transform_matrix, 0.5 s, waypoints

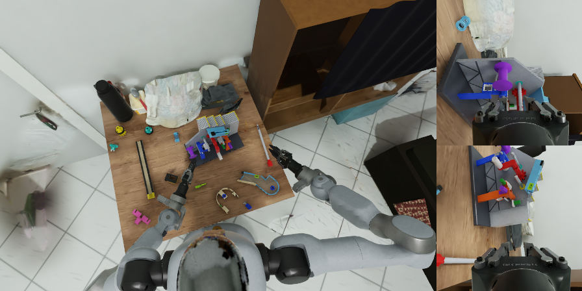R 460 -294 174, 77 57 -28, 34 0 94, 26. L 432 79 151, 91 -42 0, -1 -2 100, 32. Camera 78 -21 1264, 36 -2 -93, -8 -100 -1
right matrix: -0.536 0.341 0.772 0.460 0.821 -0.001 0.571 -0.294 0.196 0.940 -0.279 0.174; gripper: 0.026
left matrix: 0.419 -0.006 0.908 0.432 0.908 -0.020 -0.419 0.079 0.021 1.000 -0.002 0.151; gripper: 0.032

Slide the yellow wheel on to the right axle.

right matrix: -0.536 0.342 0.772 0.460 0.822 0.000 0.570 -0.294 0.195 0.940 -0.281 0.174
left matrix: 0.362 -0.056 0.930 0.428 0.875 -0.325 -0.360 0.275 0.322 0.944 -0.069 0.114; gripper: 0.033
